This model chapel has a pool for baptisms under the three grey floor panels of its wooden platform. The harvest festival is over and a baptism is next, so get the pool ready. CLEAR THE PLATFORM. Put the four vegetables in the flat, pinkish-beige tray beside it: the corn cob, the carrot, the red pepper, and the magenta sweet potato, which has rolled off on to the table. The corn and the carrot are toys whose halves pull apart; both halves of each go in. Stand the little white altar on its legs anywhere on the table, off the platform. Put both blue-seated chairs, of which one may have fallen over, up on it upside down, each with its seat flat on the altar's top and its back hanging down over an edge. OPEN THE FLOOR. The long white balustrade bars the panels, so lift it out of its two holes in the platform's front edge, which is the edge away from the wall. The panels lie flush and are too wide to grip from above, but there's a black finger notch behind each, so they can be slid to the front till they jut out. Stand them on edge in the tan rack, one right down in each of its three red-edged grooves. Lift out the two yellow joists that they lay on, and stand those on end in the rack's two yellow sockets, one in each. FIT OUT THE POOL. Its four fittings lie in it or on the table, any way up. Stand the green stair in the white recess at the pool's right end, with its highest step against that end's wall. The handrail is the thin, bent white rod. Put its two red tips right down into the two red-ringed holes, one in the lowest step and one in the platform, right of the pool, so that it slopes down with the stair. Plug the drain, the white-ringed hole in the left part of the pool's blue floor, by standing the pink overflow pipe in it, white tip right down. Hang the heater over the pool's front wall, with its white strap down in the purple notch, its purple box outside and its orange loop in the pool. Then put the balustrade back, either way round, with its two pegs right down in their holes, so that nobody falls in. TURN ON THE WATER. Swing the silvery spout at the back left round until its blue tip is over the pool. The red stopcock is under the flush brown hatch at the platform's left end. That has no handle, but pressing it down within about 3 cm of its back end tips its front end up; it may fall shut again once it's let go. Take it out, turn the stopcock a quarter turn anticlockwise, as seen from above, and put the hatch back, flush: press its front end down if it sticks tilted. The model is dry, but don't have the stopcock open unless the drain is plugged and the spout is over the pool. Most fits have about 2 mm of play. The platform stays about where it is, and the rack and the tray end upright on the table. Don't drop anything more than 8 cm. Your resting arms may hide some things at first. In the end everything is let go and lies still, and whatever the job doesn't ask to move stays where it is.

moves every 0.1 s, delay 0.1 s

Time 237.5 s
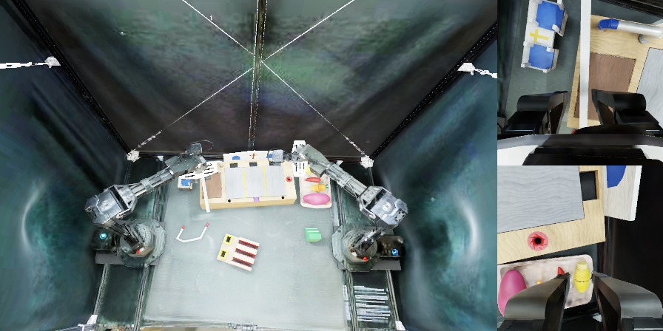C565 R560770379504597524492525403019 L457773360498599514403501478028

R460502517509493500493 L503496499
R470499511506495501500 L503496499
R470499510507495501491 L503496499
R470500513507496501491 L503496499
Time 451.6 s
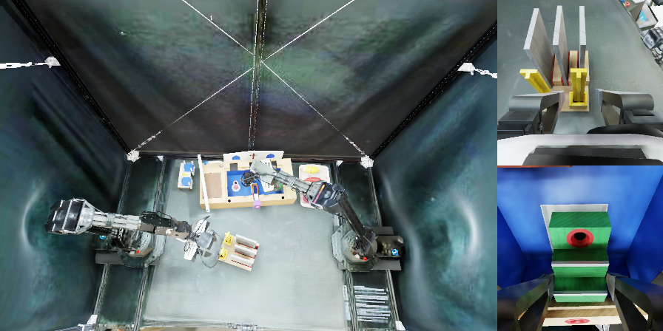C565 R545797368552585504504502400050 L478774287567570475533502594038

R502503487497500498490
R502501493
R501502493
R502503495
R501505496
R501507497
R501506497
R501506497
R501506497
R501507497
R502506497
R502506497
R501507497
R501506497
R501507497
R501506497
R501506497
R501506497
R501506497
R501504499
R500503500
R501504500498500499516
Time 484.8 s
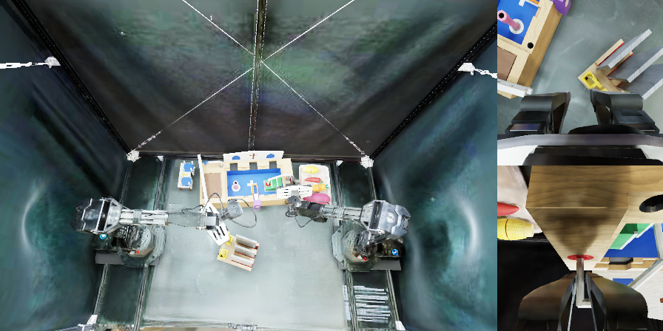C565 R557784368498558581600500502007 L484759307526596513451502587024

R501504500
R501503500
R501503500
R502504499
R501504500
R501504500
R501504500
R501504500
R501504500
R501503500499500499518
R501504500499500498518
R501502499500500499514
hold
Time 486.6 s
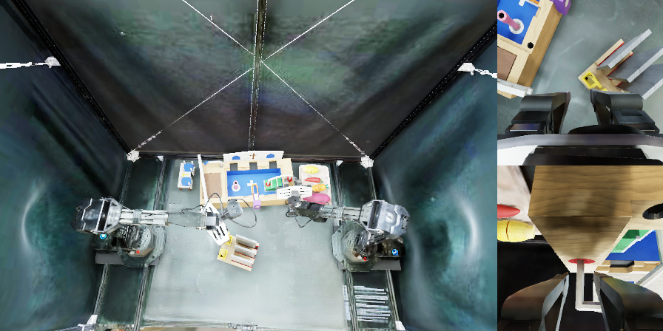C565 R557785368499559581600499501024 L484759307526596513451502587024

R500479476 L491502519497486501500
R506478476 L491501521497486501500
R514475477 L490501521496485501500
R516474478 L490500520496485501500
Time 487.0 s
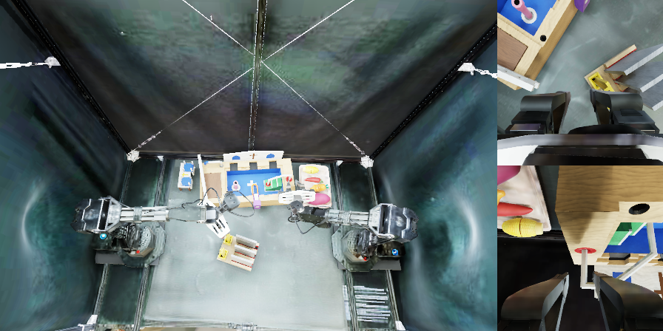C565 R559779360500558581600499501024 L481761312522597513438504578024

R517474477 L489500521497484501505
R521474477 L489501521497484501505
R521475478 L489501520497485501500
R521476477 L489501521496485501500
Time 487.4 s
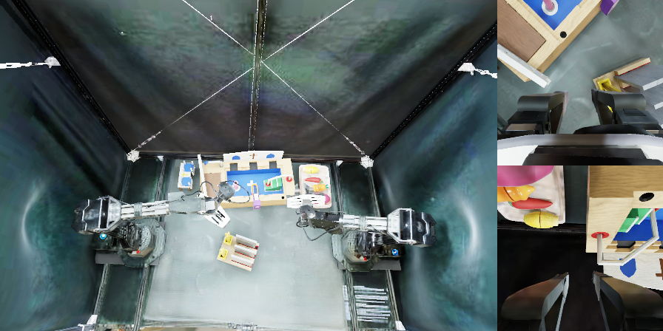C565 R566770353500558581600499501024 L478761319518597513425505565028

R522476476 L489501521496484501500
R521477478 L489501520496485501500
R513486486 L488502523496483502500
R505494494 L487503527495480502500
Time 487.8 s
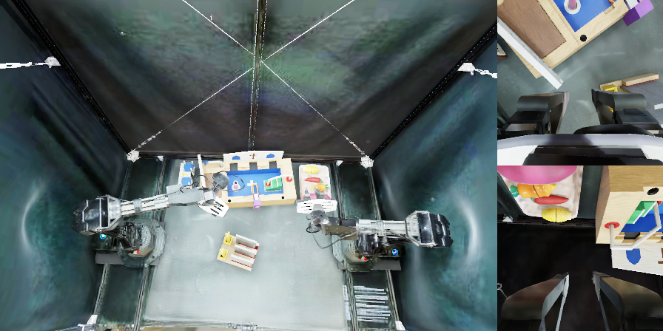C565 R573761346499558581600500501024 L474762326515598512414507551028

R500499498 L486504530495478502506
R499500498 L487503531495477502506
R499500498 L487502531495477502505
R499500499 L488502530495477502500
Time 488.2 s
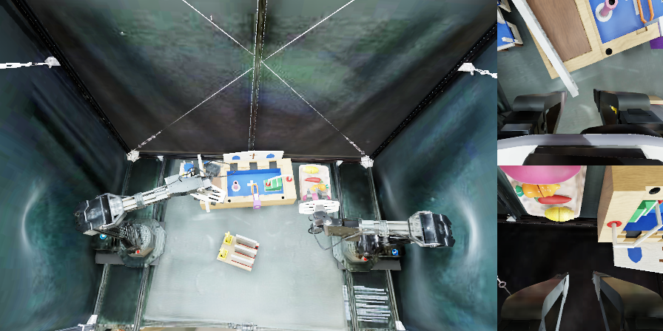C565 R574761345500558581600500501024 L469764335509599510404506526033

R498500499 L488501531495478502500
R498500499 L488501531495478502500
R498500499 L488502530495478501500
R498499499 L489502527496480501500
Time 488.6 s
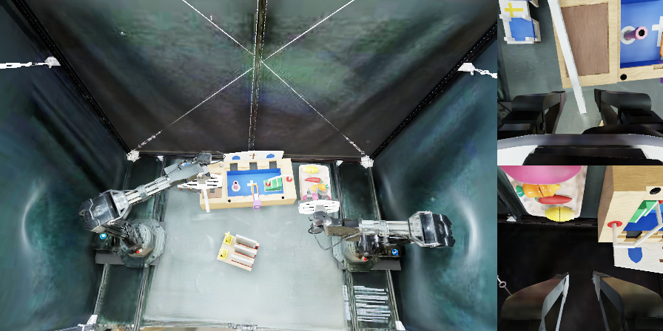C565 R575761345500558581600500501024 L464765345504600505400504499035

R498500499 L492500521497485501500
R498499499 L495505513498491501500
R498499499 L498508508499494500500
R498499498 L499510506499496500500
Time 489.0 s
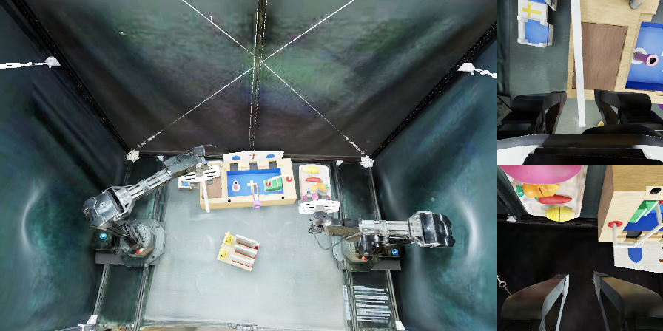C565 R575761345500558581600500501024 L461767351502600503401502483035

R498499499 L498510504499497500500
R498500499 L497510504499497500500
R498500499 L497510503499497500500
R497500498 L497510503499497501500
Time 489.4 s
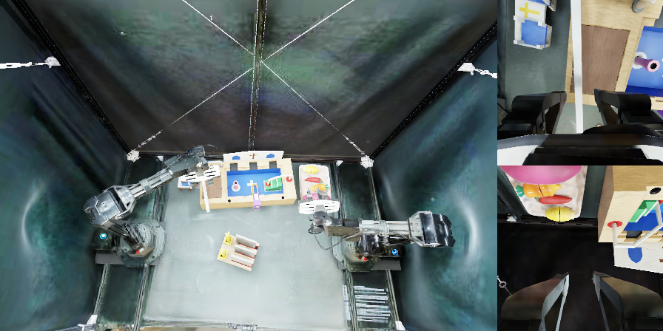C565 R575761345500558581600500501024 L461770352502600502402503481035

R497500498 L497509503499497501500
R498500499 L497507503
R498500499 L497505502
R498500499 L498502502
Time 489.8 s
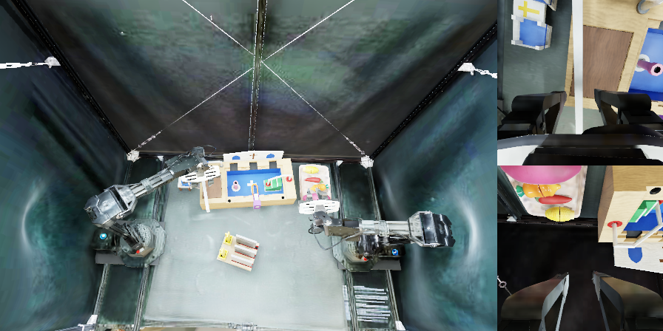C565 R575761345500558581600500501024 L461772353502600502402502479035

R498500499 L498501501
R498500499 L498501501
R498500499 L498501501
R499500499 L498501501
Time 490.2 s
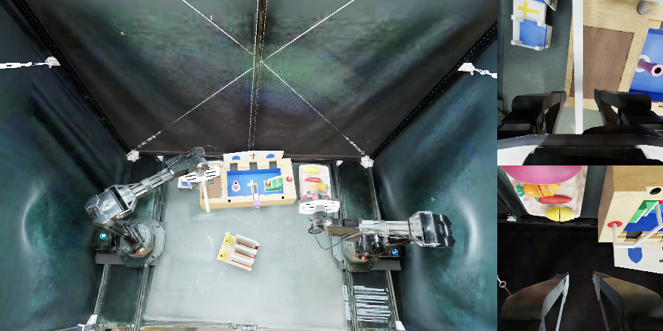C565 R575761345500558581600499501024 L461772353502600502402502479035

R498499499 L498501501
L498501501
hold
hold
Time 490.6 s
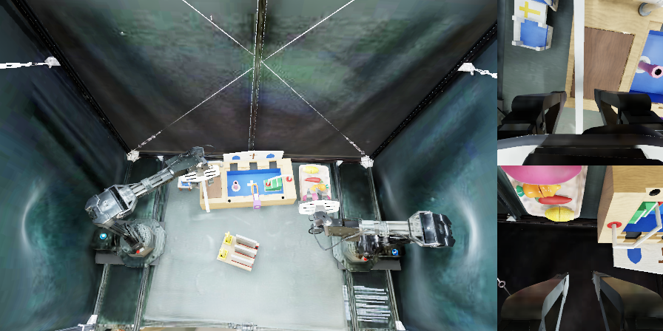C565 R574761345499558581600499501024 L461772353502600502402502478035

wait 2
L500510500
L500519500
L501521501
L500513501
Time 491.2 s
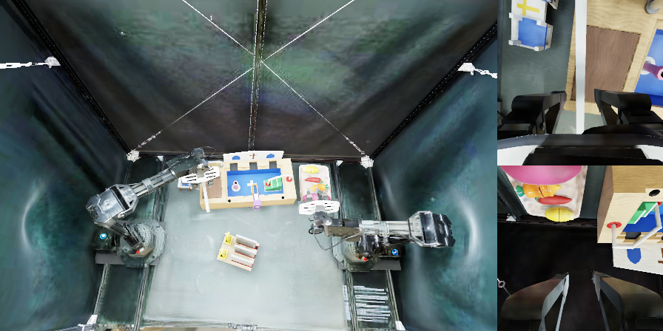C565 R574761345499558581600499502024 L460776353501600501402501478035

L500511501
L501511501
L501511501
L500509501
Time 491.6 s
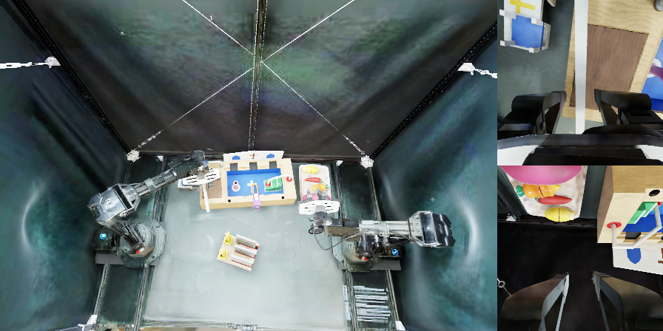C565 R574761345499558581600499502024 L460781353501600501402501478035

L500508500
L500508500
L501508501
L501506501
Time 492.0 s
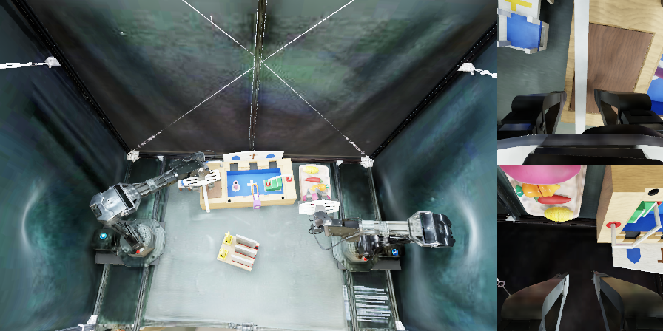C565 R574760345499558581600499502024 L460784353501600501402501478035

L501503500
hold
hold
hold
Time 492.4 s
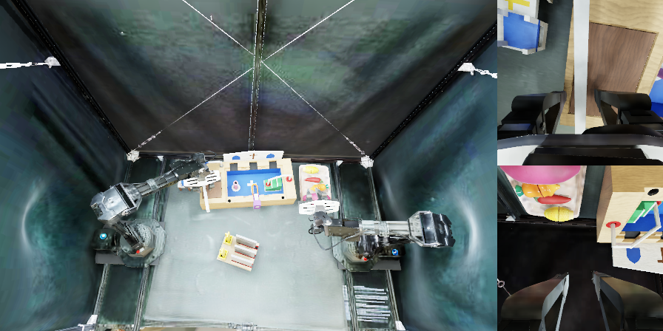C565 R574760345499558581600499502024 L460785353501600501402502478035

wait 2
L500500501500500500466
L501500500500500500466
L500499501500500500479
L500499500500500500490
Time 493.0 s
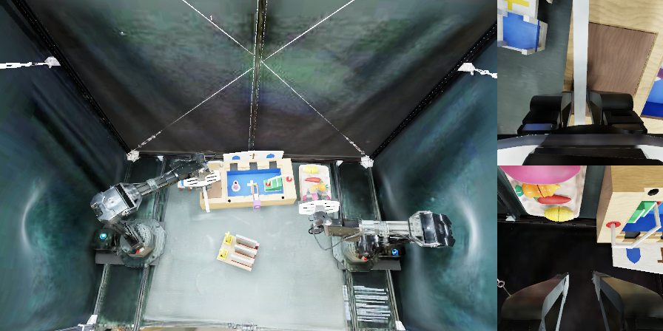C565 R574760345499558581600499502024 L460785353501600501402502478012

L500500500500500500490
L500500500500500500490
L500475500
L500452501
L502432502
L504424502502501497490
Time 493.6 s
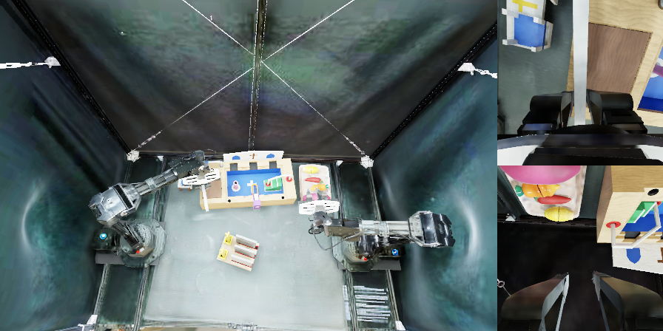C565 R574760345499558581600499502024 L460778353499600500402499478012

L506425500502505498490
L510426498502510498490
L516443495502517498490
L521461493501522498490
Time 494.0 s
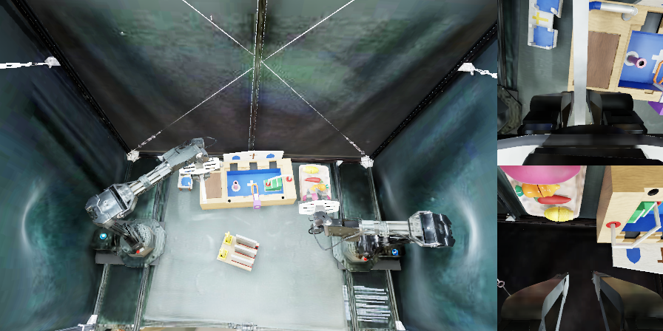C565 R574760345499558581600499502024 L462754353500600501401500484012

L523479493501523499490
L523489493501523499490
L523494493501524499490
L524494493501524498490
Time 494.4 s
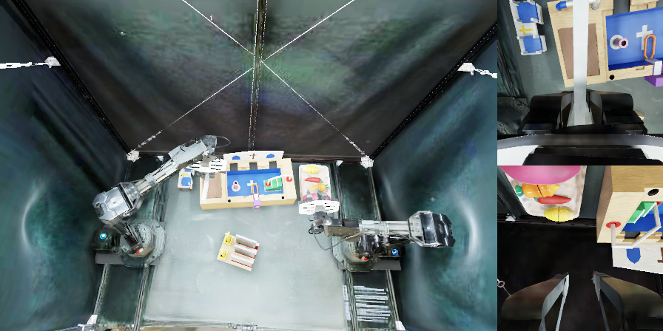C565 R574760345499558581600499502024 L469748352501600500401501511012

L524494493501523498490
L523494493501523498490
L524494492501524498490
L523494492501524498490
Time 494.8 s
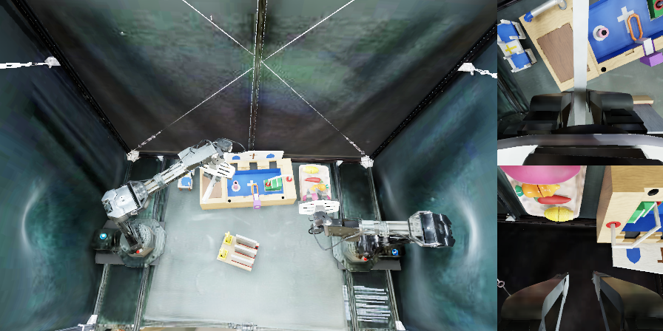C565 R574760345499558581600499502024 L476749350501600499408501539012

L524494492501524498490
L523494492501523498490
L524494492501524498490
L523493491501524498490
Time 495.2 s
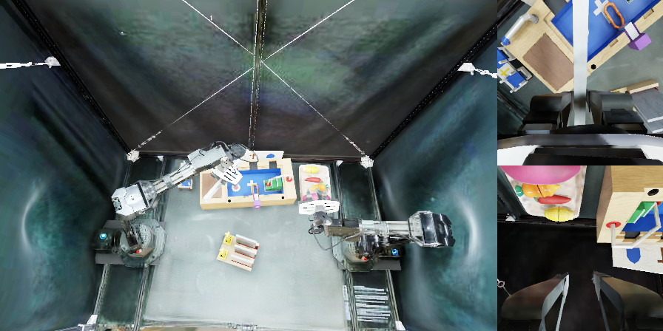C565 R574760345499558581600499502024 L483749348501600498422502563012

L523493491501524498490
L523492491501523498490
L523492492501523498490
L523492491501523498490
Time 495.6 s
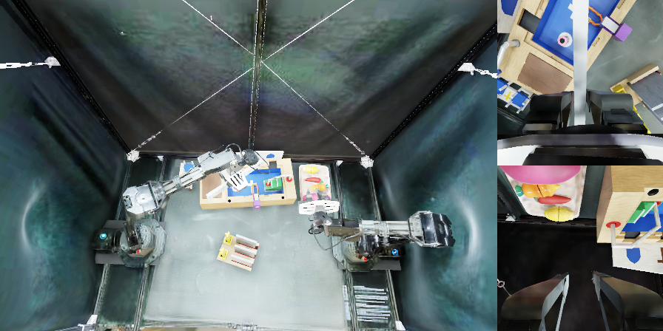C565 R574760345499558581600499502024 L491749346500600498443502582012

L523492491501524498490
L523492491501524497490
L524498491501524497490
L525503491501524497490
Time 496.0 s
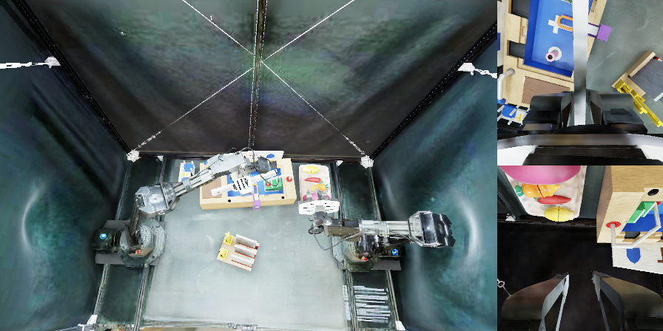C565 R574760345499558581600499502024 L499750344499600497468502595012

L523514494501518498490
L521523496501512498490
L520529499501509497490
L513519498500507498490
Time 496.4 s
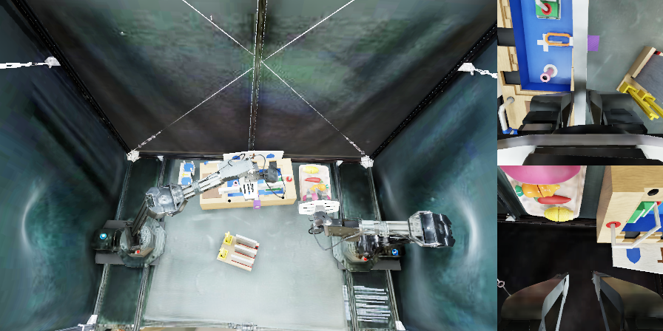C565 R574760345499558581600499502024 L506757343499600497487502599012

L510520498500504498490
L509522498
L509525498
L508520498
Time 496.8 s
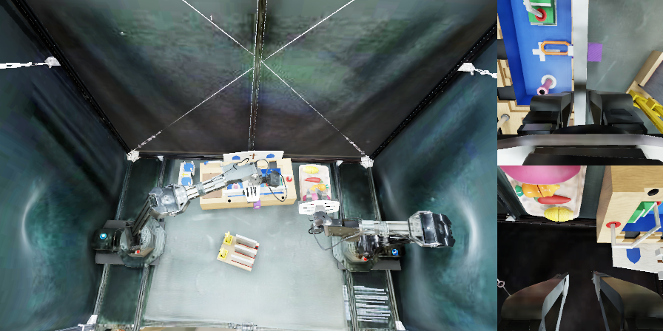C565 R574760345499558581600499502024 L509767344500600497490502599012

L506511497
L505508497
L504507496
L503506496
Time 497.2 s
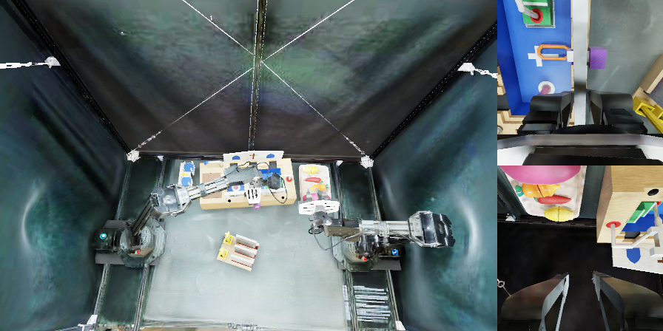C565 R574760345499558581600499502024 L510774344500600497490503600012

L503504496
L503503496
L504502496
L504502496
